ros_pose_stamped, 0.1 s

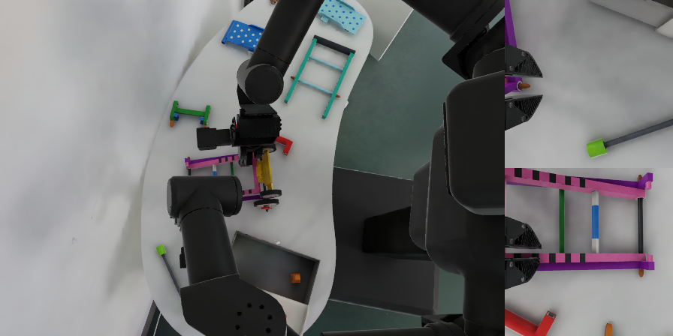R 409 -82 69, 13 6 -99, 31 -95 -1, 12. L 509 112 47, 14 4 -99, 94 30 15, 23. Camera 329 160 963, 5 -23 -97, -98 -21 0
right_pose: {position: {x: 0.4090, y: -0.0822, z: 0.0690}, orientation: {x: -0.985, y: -0.155, z: -0.069, w: 0.018}}
right_gripper: {position: 0.0121}
left_pose: {position: {x: 0.5086, y: 0.1123, z: 0.0470}, orientation: {x: 0.590, y: 0.804, z: 0.059, w: 0.044}}
left_gripper: {position: 0.0230}

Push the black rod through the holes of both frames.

right_pose: {position: {x: 0.4095, y: -0.0842, z: 0.0681}, orientation: {x: -0.986, y: -0.153, z: -0.070, w: 0.015}}
right_gripper: {position: 0.0000}
left_pose: {position: {x: 0.5070, y: 0.1154, z: 0.0492}, orientation: {x: 0.588, y: 0.805, z: 0.061, w: 0.043}}
left_gripper: {position: 0.0231}
